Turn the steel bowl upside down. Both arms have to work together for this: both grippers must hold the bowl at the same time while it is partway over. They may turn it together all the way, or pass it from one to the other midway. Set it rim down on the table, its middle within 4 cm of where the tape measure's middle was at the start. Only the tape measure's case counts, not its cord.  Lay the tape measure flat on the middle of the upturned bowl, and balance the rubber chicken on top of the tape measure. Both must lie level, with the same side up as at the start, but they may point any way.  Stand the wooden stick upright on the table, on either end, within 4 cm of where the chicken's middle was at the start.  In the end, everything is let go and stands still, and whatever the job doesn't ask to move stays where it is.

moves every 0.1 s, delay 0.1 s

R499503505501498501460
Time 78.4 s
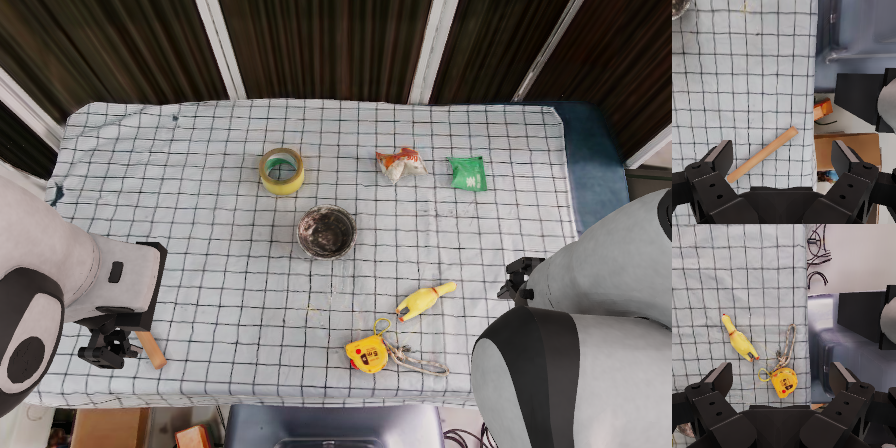C566 R557641275499600499493499400085e551557158 L433642281501600498497498400085e426557164

R498507510501496502460
R495515522503491504462
R492524532504486506476
R492525528502488506491
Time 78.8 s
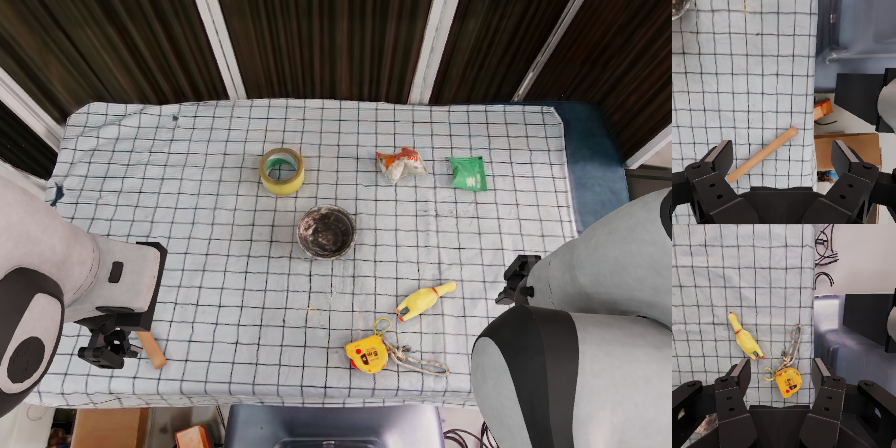C566 R557641279499600503497503400050e551556159 L433642281501600498497498400085e426557164

R489530531501487507500
R486532534502485507500
R485532538503483508500
R482534540504483508500
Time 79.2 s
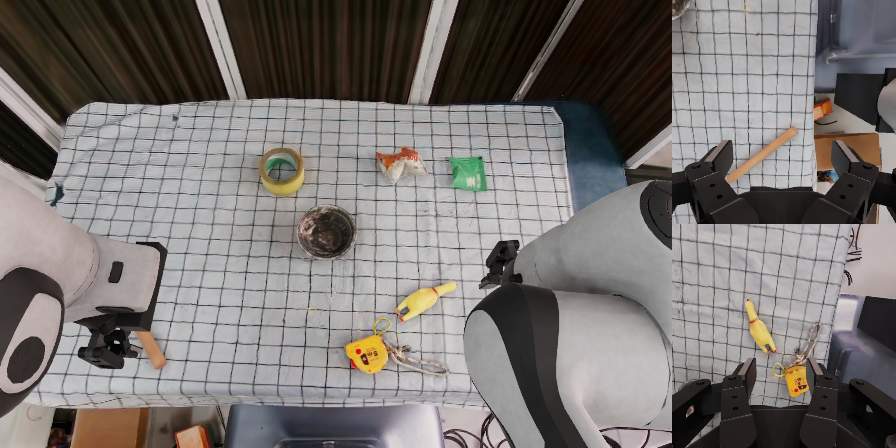C566 R555648287493600507511508401045e554553168 L433642281501600498497498400085e426557164

R481534541504483507500
R481534541505483507500
R478534540505482506500
R477534539506482506500
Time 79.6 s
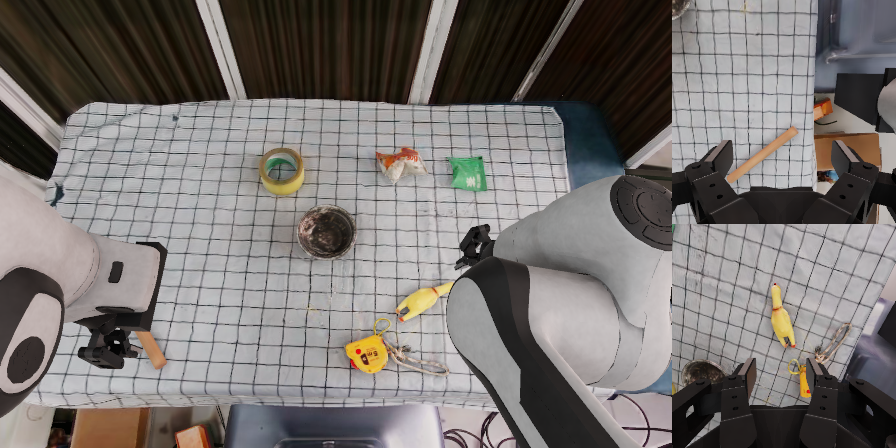C566 R550657298485598512526515405045e557550180 L433642281501600498497498400085e426557164

R476534538506483506500
R475535536507483505500
R473535535507483505500
R473535534507483504500
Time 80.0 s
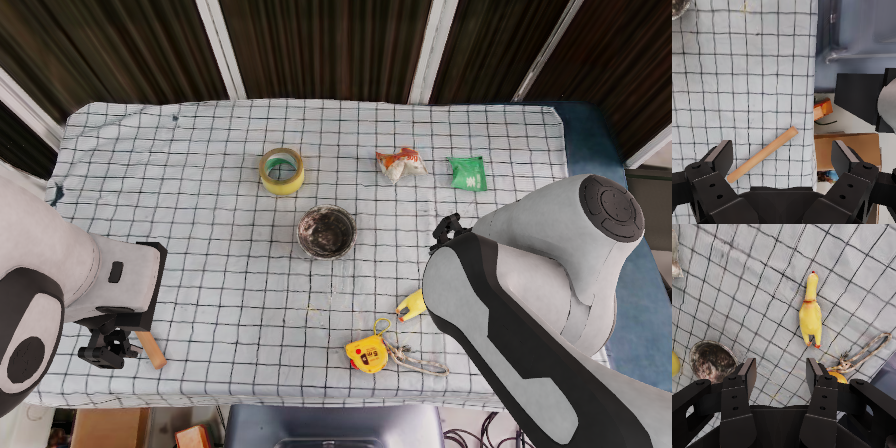C566 R543665307477596516541525412045e557549194 L433642281501600498497498400085e426557164

R471535532508483503500
R470536531509484503500
R470535529509484503500
R468536527509484502500
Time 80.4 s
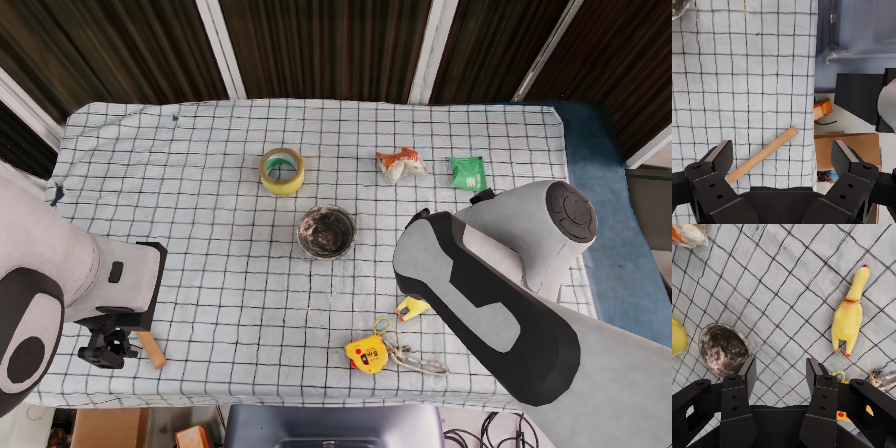C566 R534673315469593521554535423045e553550207 L433642281501600498497498400085e426557164

R467535526510484502500
R467533525510485501500
R475527519507489500500
R478524517506491500500
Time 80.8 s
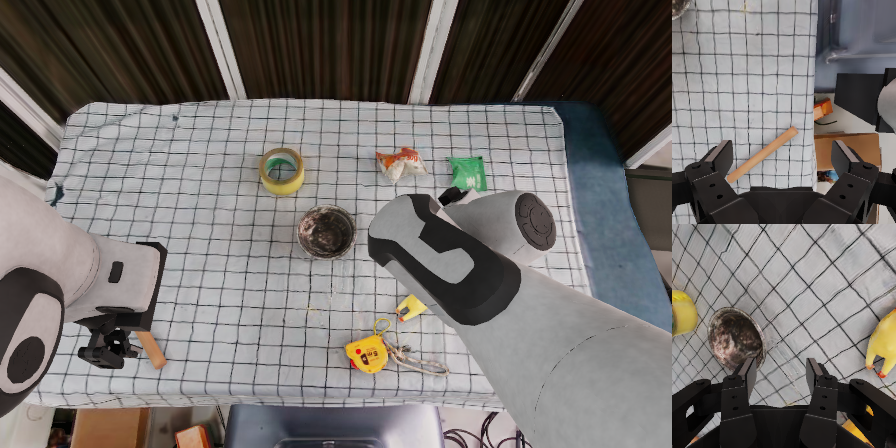C566 R524682321463590524563544436045e548553217 L433642281501600498497498400085e426557164

R481520515506493500500
R482518513506493501500
R485516511505494500500
R487515510504495500500
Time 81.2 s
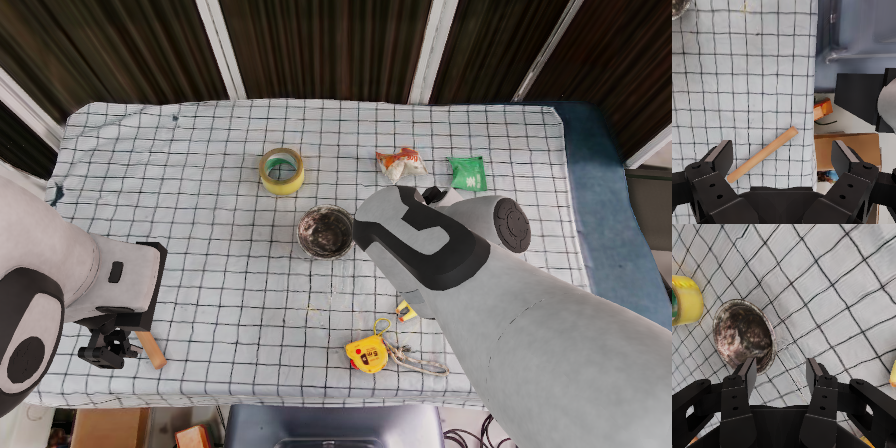C566 R519686324460588526567548444045e545555223 L433642281501600498497498400085e426557164

R490514509504496500500
R492513509503496500500
R492513508503497500500
R493512508503497500500
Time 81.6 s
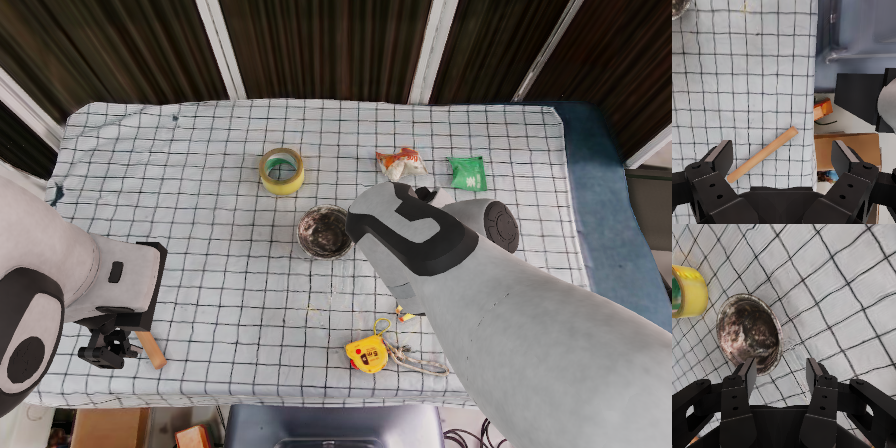C566 R515688325458587527570550449045e543557226 L433642281501600498497498400085e426557164

R492513508503497500500
R494511507503498500500
R497510506
R499509505
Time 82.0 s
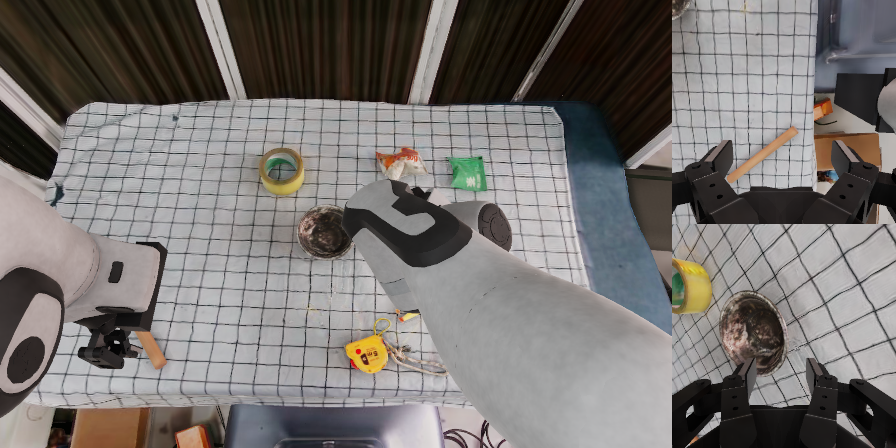C566 R513689326457586528571551451045e543557228 L433642281501600498497498400085e426557164

R500508505
R501507505
R501507505
R501507505
R501507504
R500507504
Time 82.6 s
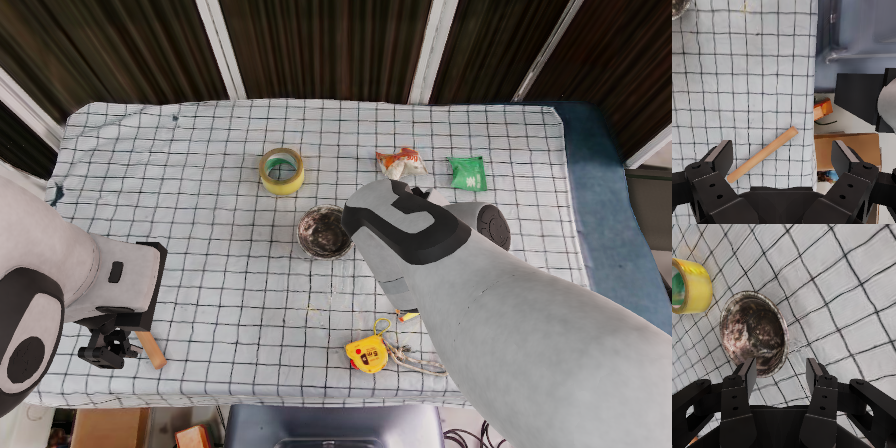C566 R513690326457586529571552452045e542558228 L433642281501600498497498400085e426557164

R500507504
R500506504
R500505503
R500504503
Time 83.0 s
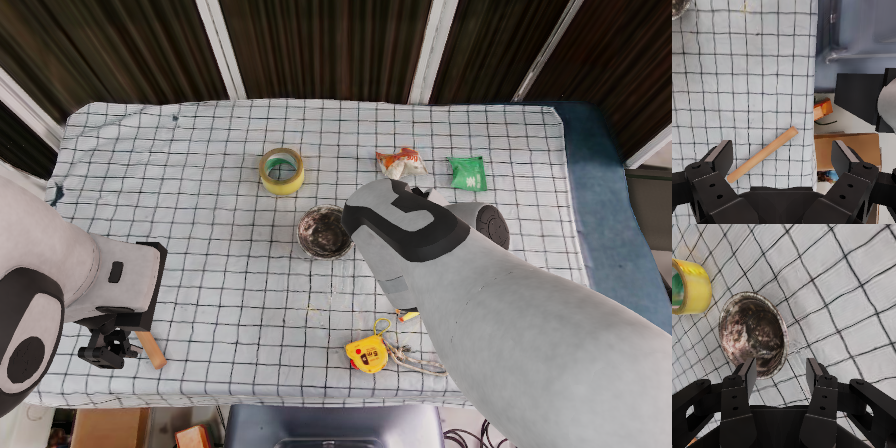C566 R513690326457586529571552452045e542558229 L433642281501600498497498400085e426557164

R500504503
R500504503
R500504502
R500504502
R500504502
R500504502
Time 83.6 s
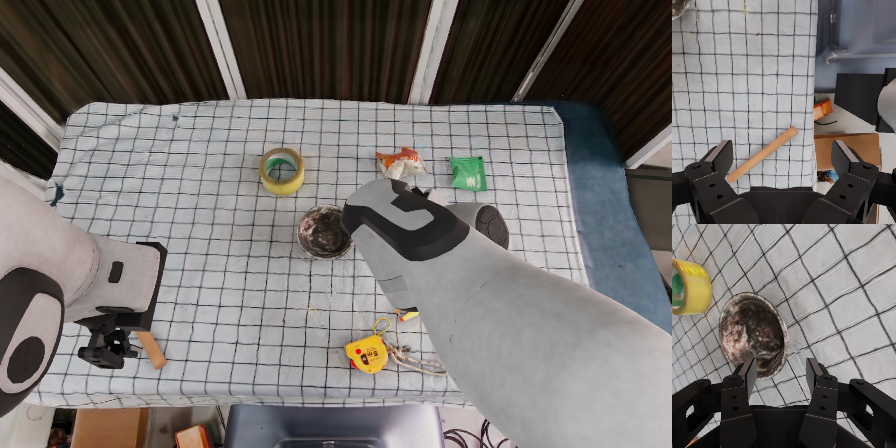C566 R513691327457586529571552452045e542558229 L433642281501600498497498400085e426557164

R500503502
R501503502
R501502502
R500502501
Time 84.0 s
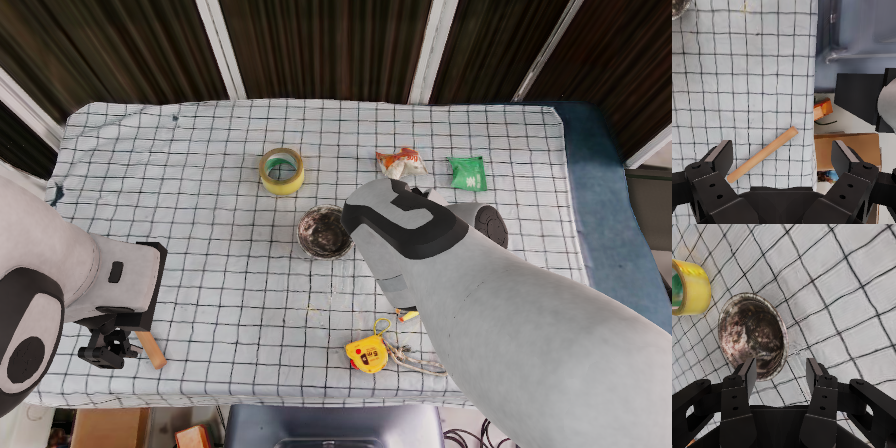C566 R513691327457586529571552452045e542558230 L433642281501600498497498400085e426557164

hold
hold
hold
hold
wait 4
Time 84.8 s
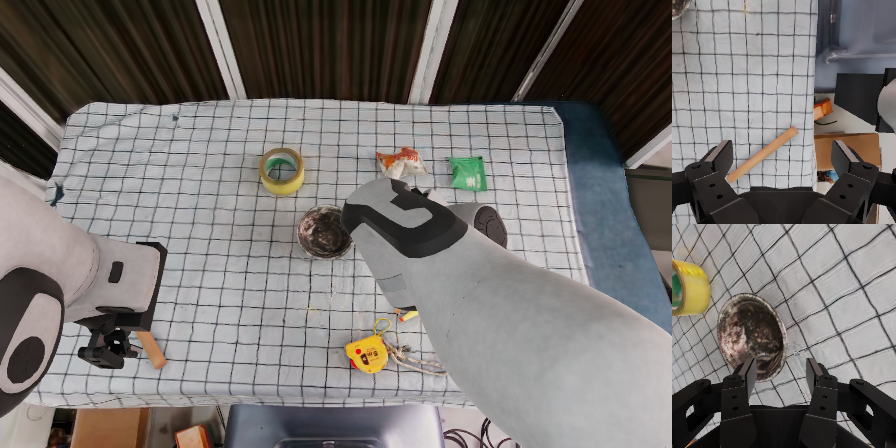C566 R513692327457586529571552452045e542559230 L433642281501600498497498400085e426557164

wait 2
R497507503
R493515505
R489525509
R486532511
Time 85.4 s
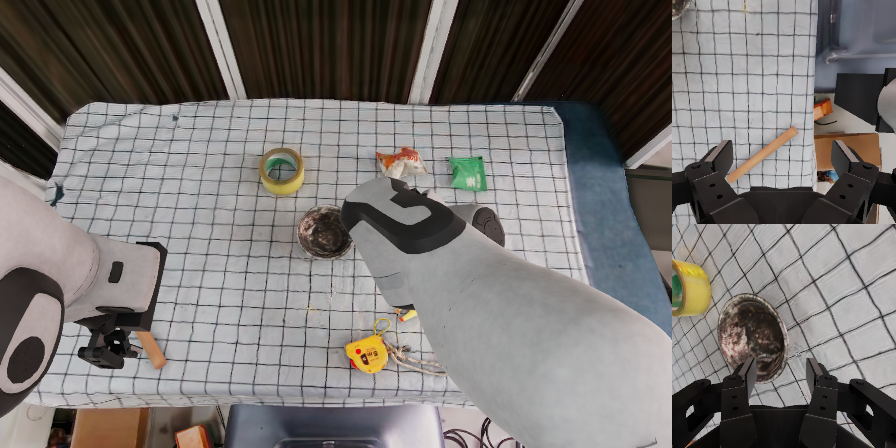C566 R512693328457585530570552452045e541560232 L433642281501600498497498400085e426557164

R488530511
R489528511
R491522510
R493516509
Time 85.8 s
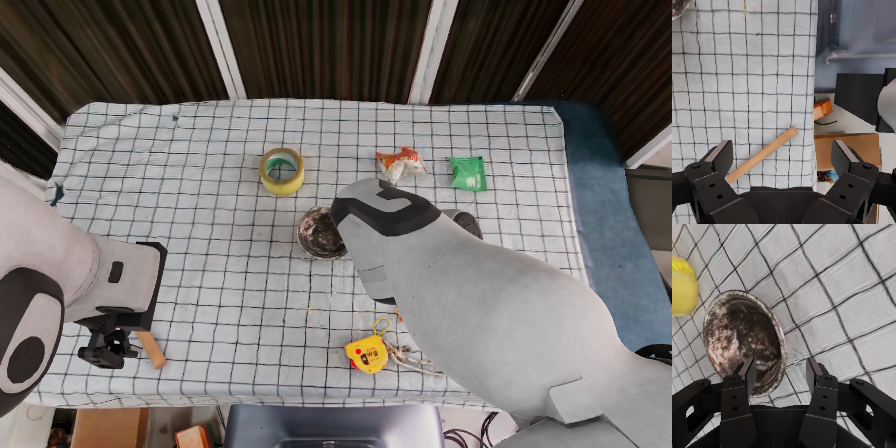C566 R508703330457586529571552452045e538565239 L433642281501600498497498400085e426557164

R494511508
R495508507
R496506506
R496506506
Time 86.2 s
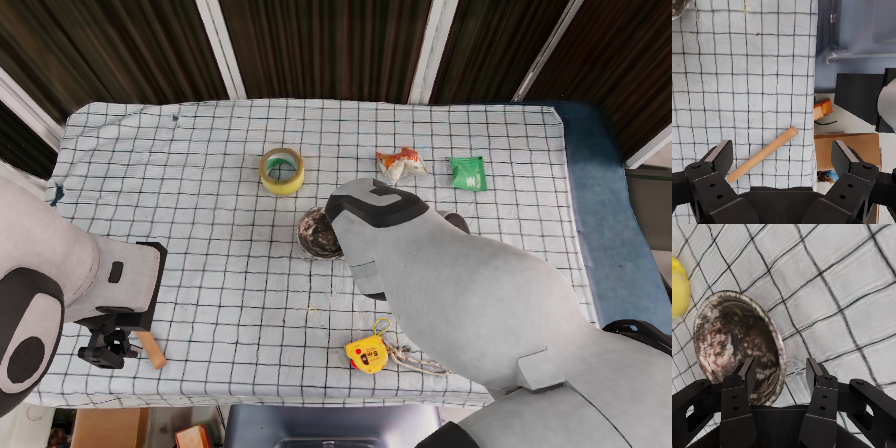C566 R506707331457586529571552452045e537568243 L433642281501600498497498400085e426557164

R496507505
R496507505
R497505504
R499502504
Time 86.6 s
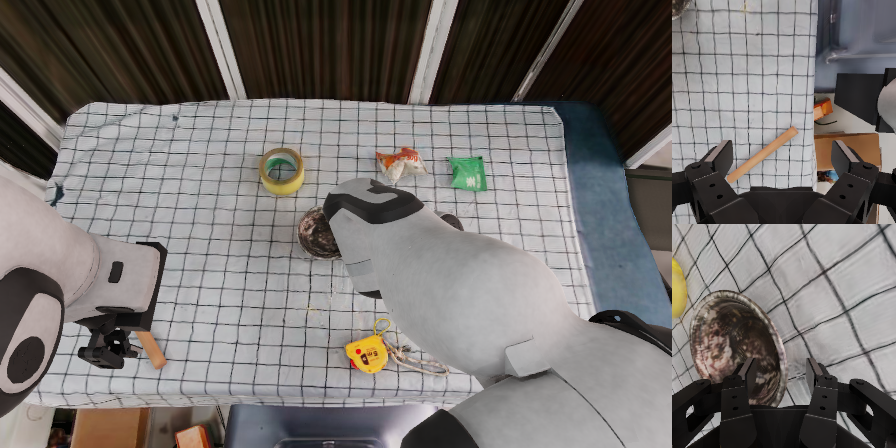C566 R505709332457586529571552452045e536570244 L433642281501600498497498400085e426557164

R500500503
R500498503
R500498502
R500498502
R500498502
R500498502
R500498501
R500498501
R500498501
R500498501
R500498501
R500498501
R500498501
hold
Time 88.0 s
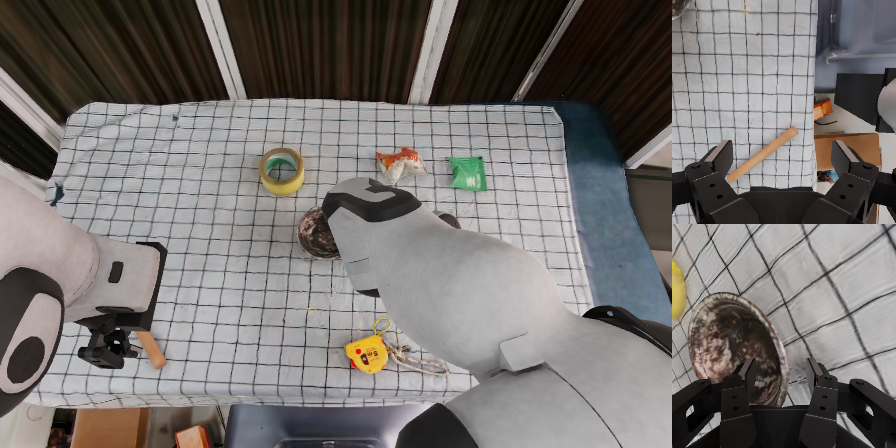C566 R505709333457586529571552452045e536570245 L433642281501600498497498400085e426557164

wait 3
R501499500500499500460 L501500502498501499460
R501499500500499500460 L503501504497502498460
R501499499500499500460 L507502510493505496461
R500499499499500500472 L511504515488507493477
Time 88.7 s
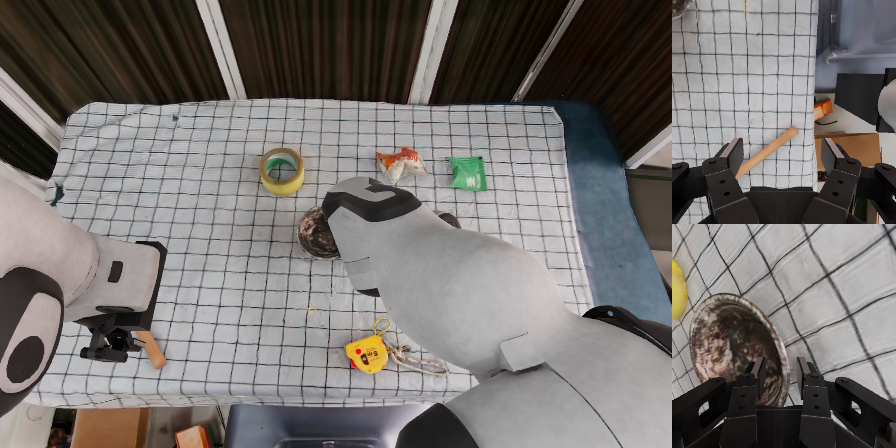C566 R505709333457586529571552452014e536570245 L433642281501600498496498400052e426556167

R500498499499500500485 L517507522482511490493
R500497499499500500492 L522510529478513487500
R500491498498499500492 L526513533476514485500
R499484497498499500492 L527516535475514484500
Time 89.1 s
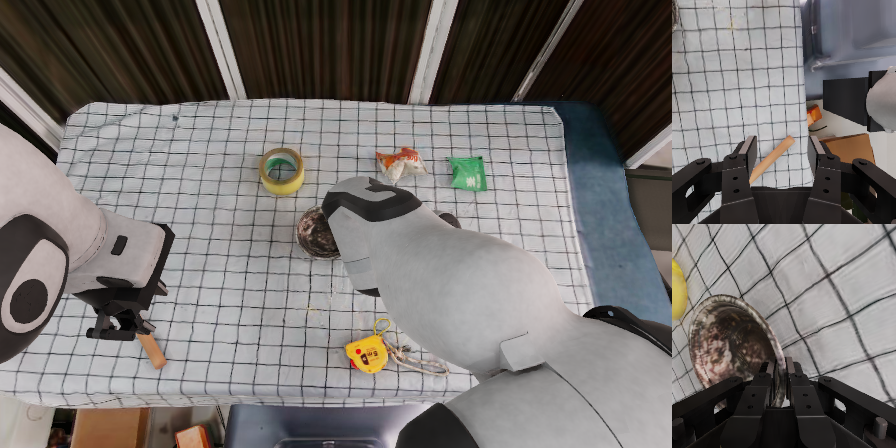C566 R505709333457586529571552452008e536570245 L436642284508599485487486402045e426552178

R497475493494498502493 L528518534476514484500
R494467488491497505493 L529518532476513483500
R491465479485495508493 L530518529477513482500
R490467471481494510493 L530517526478513482500
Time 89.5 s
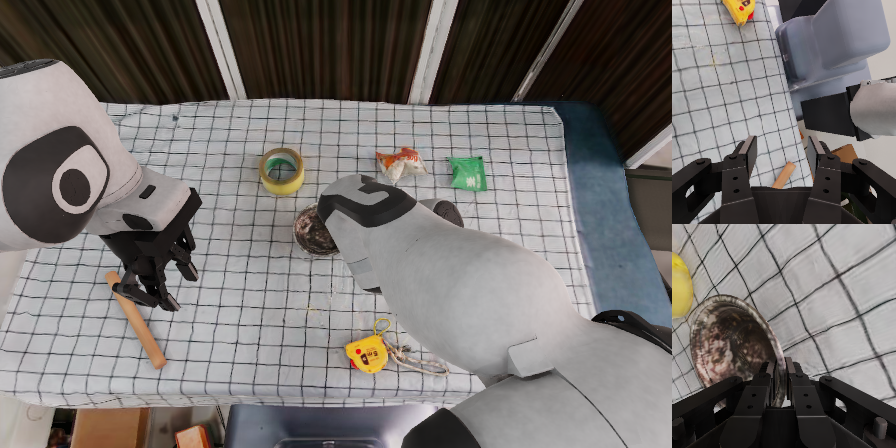C566 R503705334455586524571551452007e537569244 L444647292519590461471468410045e427549204

R491471463477493510493 L530518524479512481500
R492475460476492510493 L530518523480512480500
R492478460475492509493 L530519521480511480500
R493479463474492509493 L530520520480511479500
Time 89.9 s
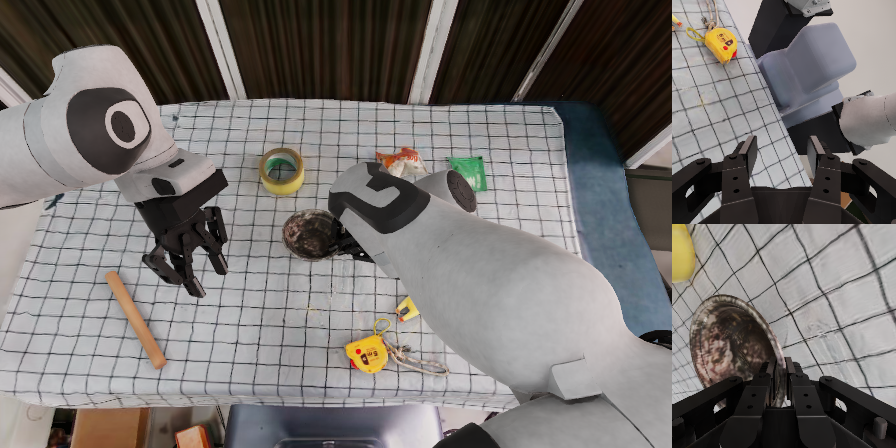C566 R498698325443582500570548447007e540566241 L453653297529574439452456424045e431555228

R493479465474491508493 L528520518482509480500
R494480466474491507493 L526519517484508481500
R496483467474491506493 L520515514488506485500
R497486468473490506493 L516510511490505488500
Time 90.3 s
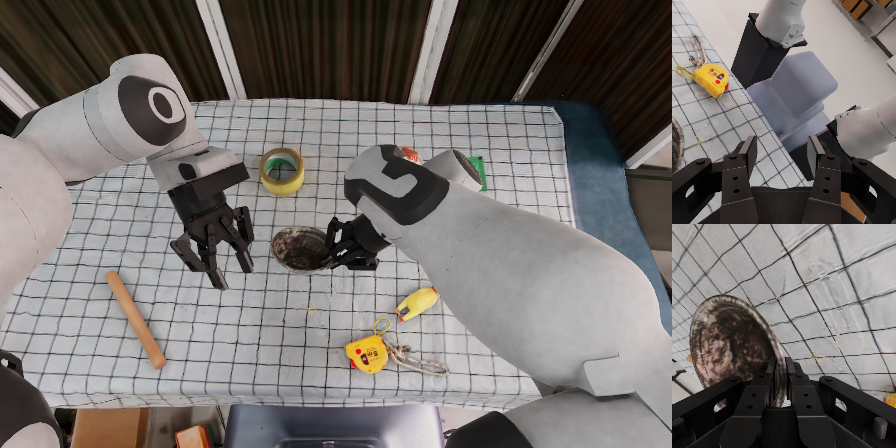C566 R495692317436574480569544443007e542566242 L460658300534559427440454435045e433562244

R498489468473490505493 L510504509494503491500
R500491469472489504493 L506499507497501494500
R501491469472488503493 L503497505498500495500
R501490469472488503493 L503496503499500496500
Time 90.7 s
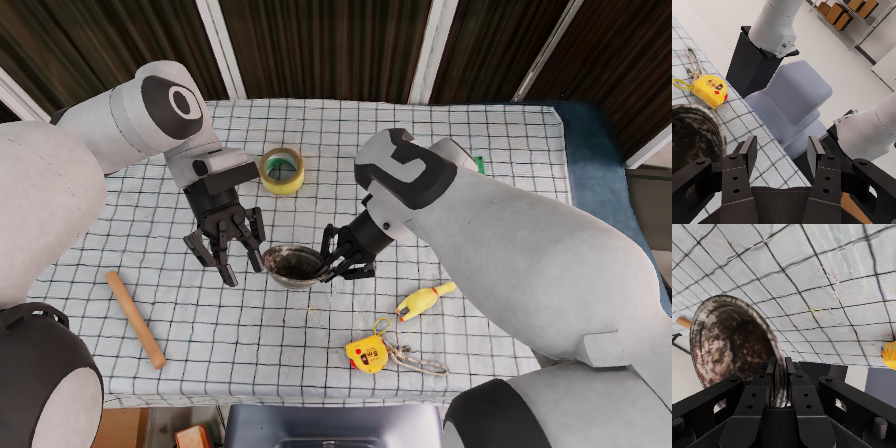C566 R492687308432560457571538441007e544569246 L462660302534553423435454440045e434567251

R502489469472487503493 L503497502499500496500
R503488468472487503493 L503498502499500496500
R505489469474487502493 L504498501498500496500
R506490473477488500493 L503498501498500496500
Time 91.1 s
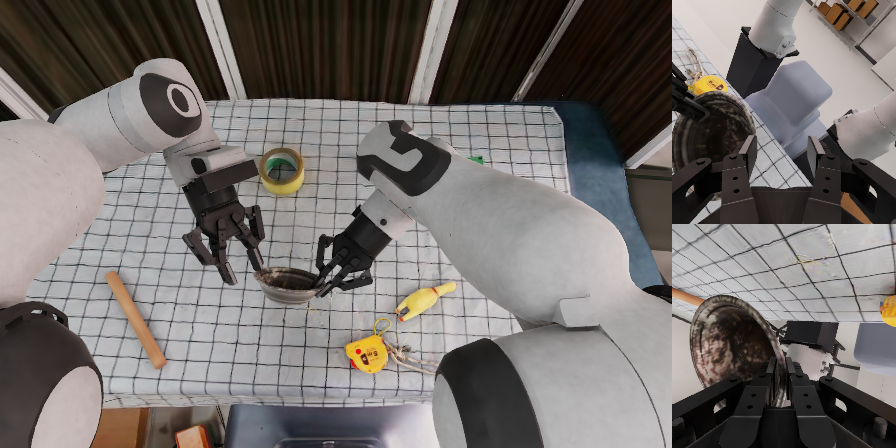C566 R491683300434542438575529441007e544576253 L462660302534553423435454440045e434567251

R507491476480489499493 L503498501498499496500
R508493483485491498493 L503499502499499496500
R509493484487492497493 L504499502499499497500
R510493485488492497493 L504499502499500497500
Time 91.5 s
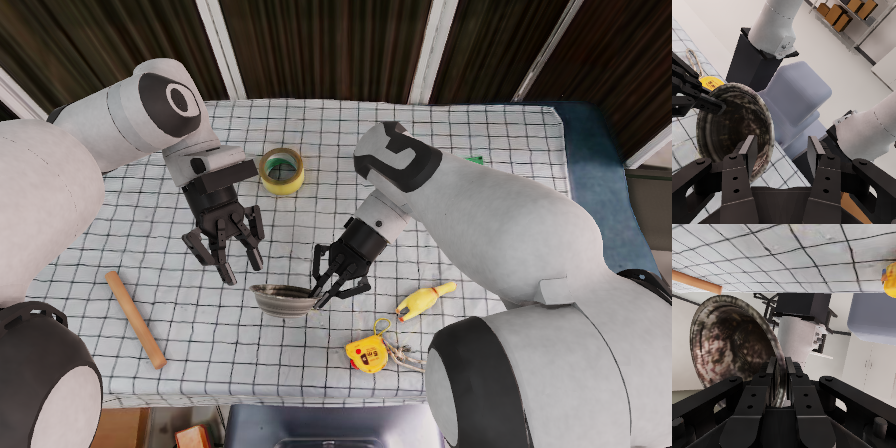C566 R490681295438528427578524442007e544581257 L462660302534553423435454440045e434567251

R510492484488492497493 L504499502499500497500
R510492484487492497493 L504499502499500497500
R510494487489493497493 L504499502499500497500
R510495487489493496493 L503499501499500497500
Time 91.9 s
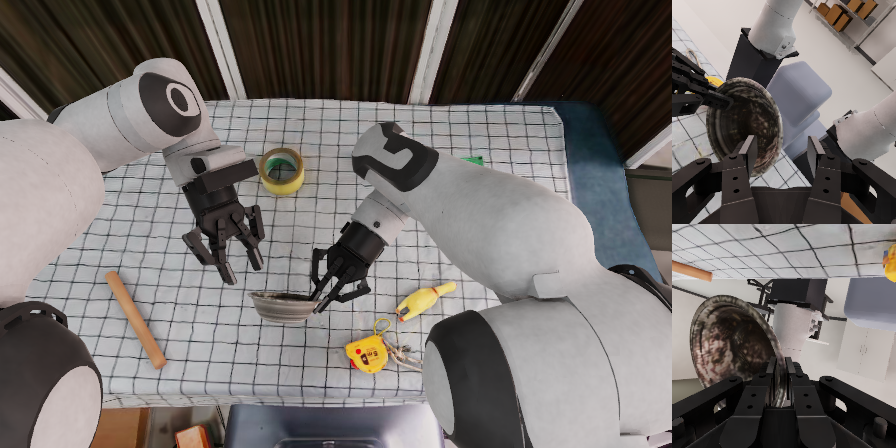C566 R490679292440522423580522444007e545583259 L462660302534553423435454440045e434567251

R511495487490492496493 L503500501499500497500
R511495488491493496493 L502501501
R510496491493494496493 L501501501
R510497492494495495493 L501501501
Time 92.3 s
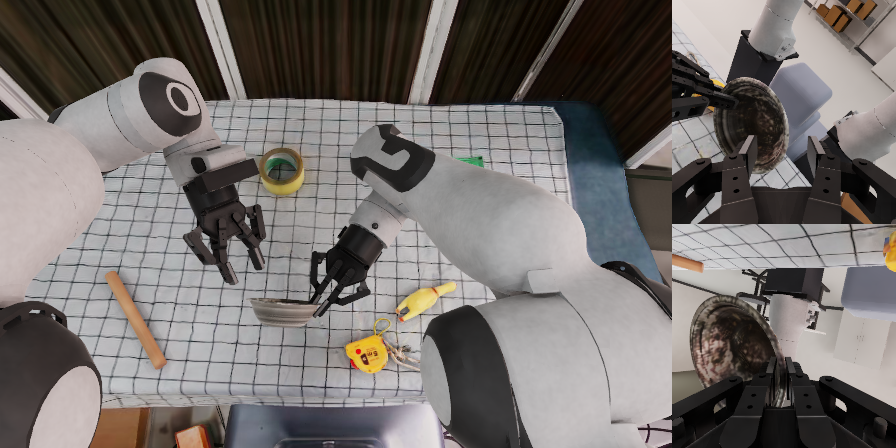C566 R490679291442517420581520445007e545585260 L463659302535553422434455440045e434567251

R511497493494495495493
R511496493495495495493 L501501502
R511496493495495495493
R510497493495495495493
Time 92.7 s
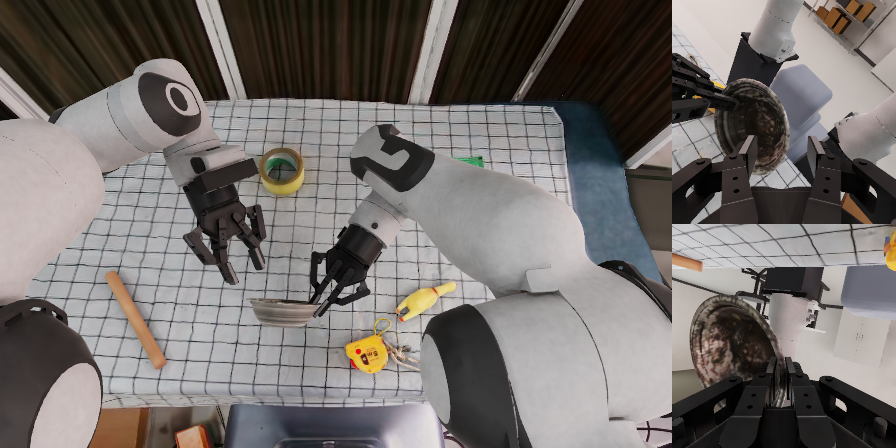C566 R490679291442517420581520445007e545585260 L463659302536552422434455440045e434567251

R510497492495495495493
R510497492495495495493
R511497492495496495493
R511497492495496495493
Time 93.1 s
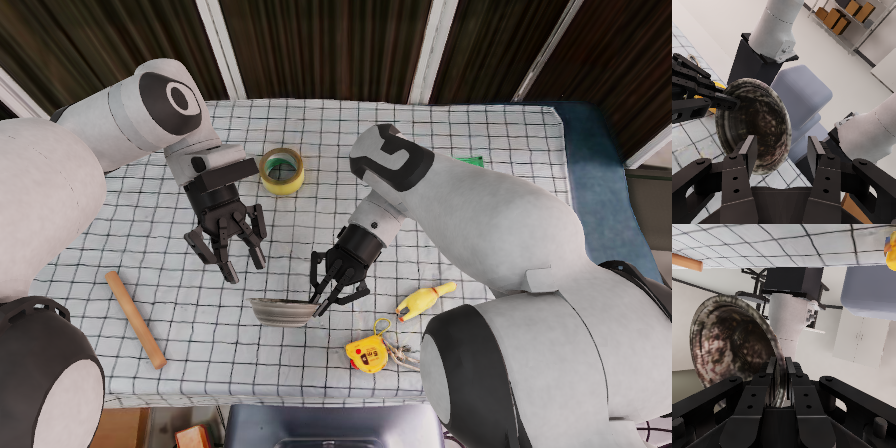C566 R490679291442517420581520445007e545585260 L463659302536551422434455440045e434568252

R511497492495496495493
R510497492495496495493
R510497492495495495493
R508497493495496496493
R507498494496497497493
R506498495496497497493
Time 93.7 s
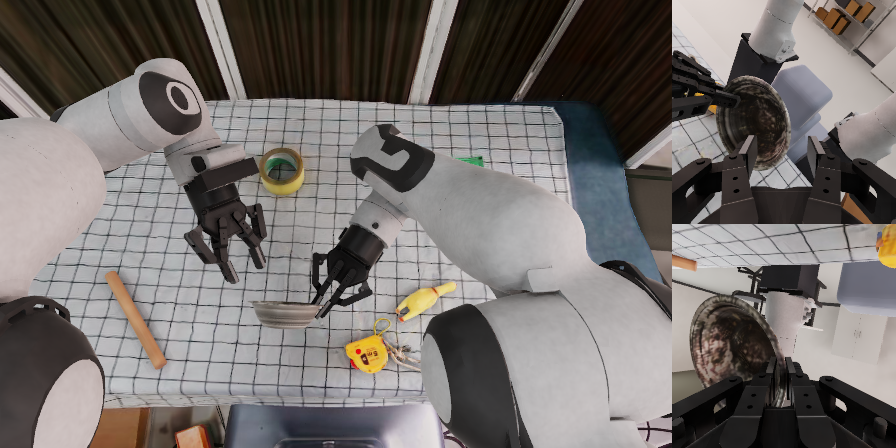C566 R491678290443516419582518446007e545585260 L463659302536551422434455440045e434568252

R506498496497497497493
R506498496497497497493
R506498496497497497493
R506498496497497497493
R506498496497497497493
R505499497497498497493
R503499498
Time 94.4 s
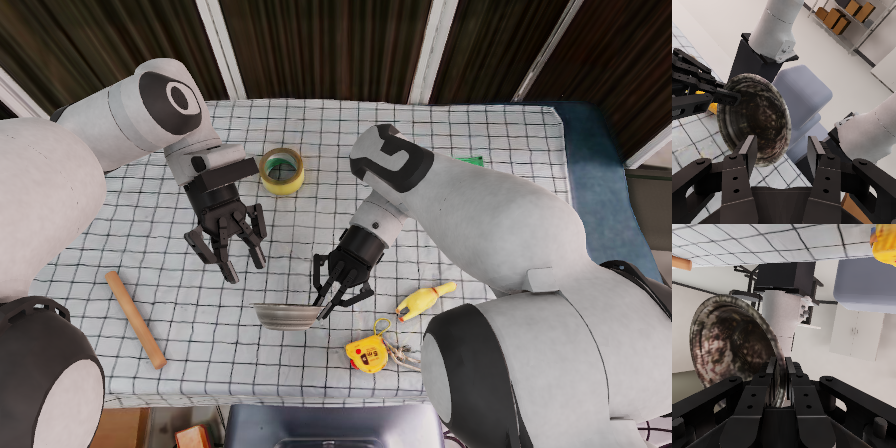C566 R492678289445516418584515447007e545586261 L463659302536551422434455440045e434568252

R502500499
hold
hold
L502504492
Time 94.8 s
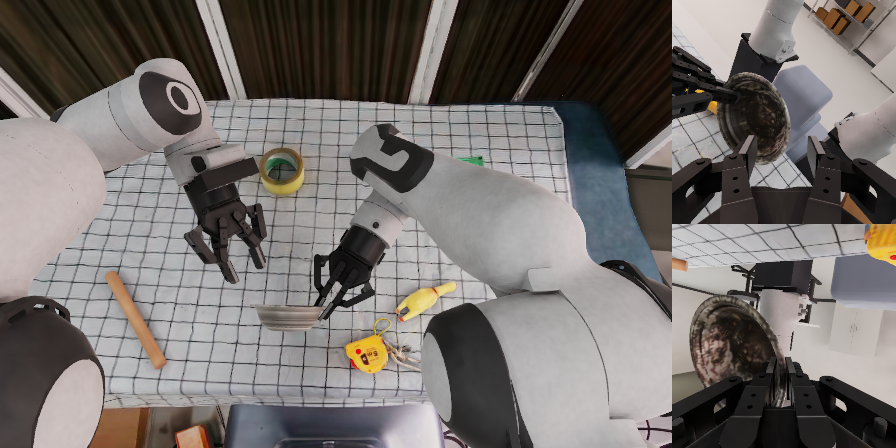C566 R492678289446516418584514447007e545586261 L463659302536551422434455440045e434568252

L505508486
L508514476500500499500
L511517472
L511516472
L510512473
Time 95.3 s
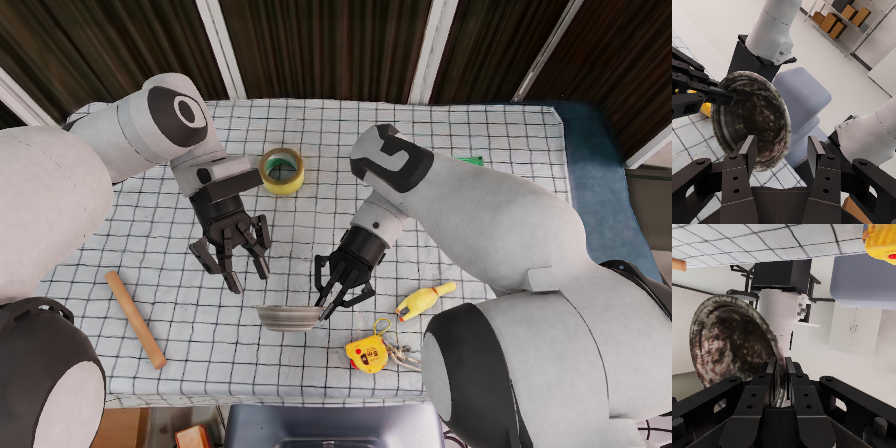C566 R492678289446516417584514447007e545586261 L465664297536548420433454442045e434568251

L509507476504499500500
L507504479504499501500
L506502481504500501500
L505502484504500501500
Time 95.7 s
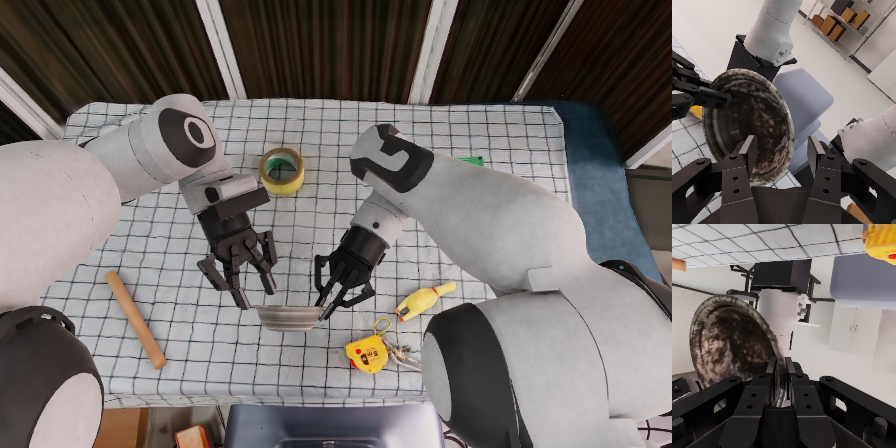C566 R492678289446516417584514447007e545586261 L467667293537548420433454442045e434567250

L505502485504500501500
L505503486504500501500
L505503485504500501500
L505503486504500501500
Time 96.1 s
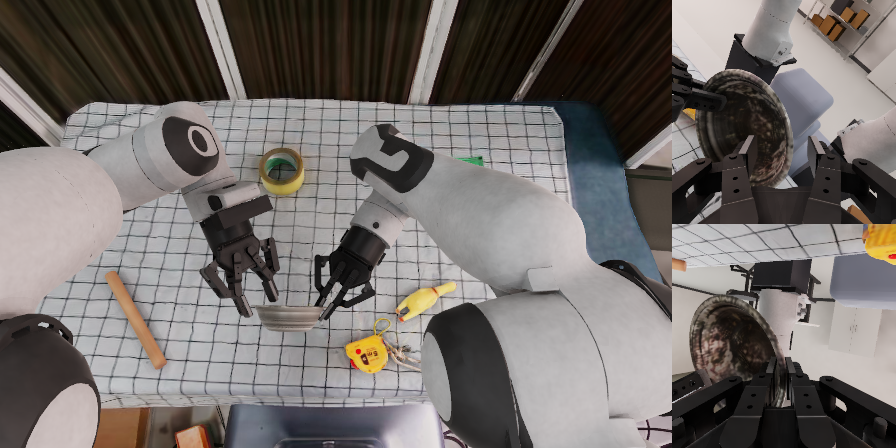C566 R492678289446516417584514447007e545586261 L468668290536548420433454442045e435566249

L504501489504500501500
L503499491504499501500
L502498493505499500500
L502498493505500501500
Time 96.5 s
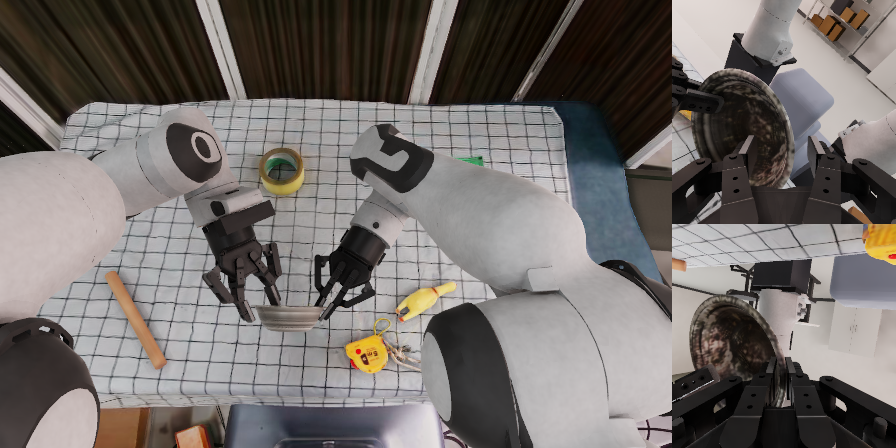C566 R492678289446516417584514447007e545586261 L469669289537548420433454442045e435565249

L501498493504500501500
L501498493504500501500
L501498494504500501500
L501498494504500501500
L501498494504500501500
L501498494504500501500
L501498494504500501500
